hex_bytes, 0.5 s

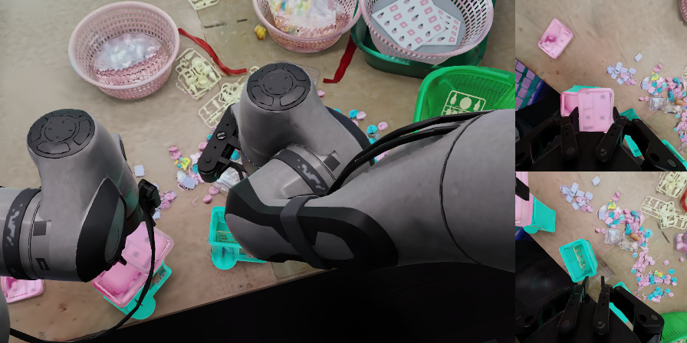R 19 823 333, -1 100 3, 42 -2 91, 28. L -199 827 266, 1 100 -1, 54 0 84, 72. Camera 955, 0 90 43, 100 0 0

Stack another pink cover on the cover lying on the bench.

A276628A8804805510AE5A3953A8047FC804B59A32
